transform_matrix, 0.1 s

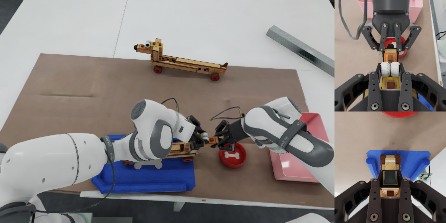R 361 -191 136, -8 59 -80, -99 -13 0, 32. L 356 -145 190, 9 -71 -70, -99 -13 0, 38. Camera 0 -1 975, 51 1 -86, 6 -100 2
right matrix: 0.100 -0.992 -0.077 0.361 -0.795 -0.126 0.593 -0.191 -0.598 0.002 -0.802 0.136; gripper: 0.032
left matrix: 0.095 -0.991 0.090 0.356 -0.697 -0.131 -0.705 -0.145 0.711 0.005 -0.703 0.190; gripper: 0.038

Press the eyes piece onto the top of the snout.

right matrix: 0.100 -0.992 -0.075 0.362 -0.796 -0.125 0.592 -0.191 -0.597 0.000 -0.802 0.140; gripper: 0.000
left matrix: 0.100 -0.992 0.075 0.360 -0.738 -0.124 -0.663 -0.146 0.667 0.011 -0.745 0.169; gripper: 0.000
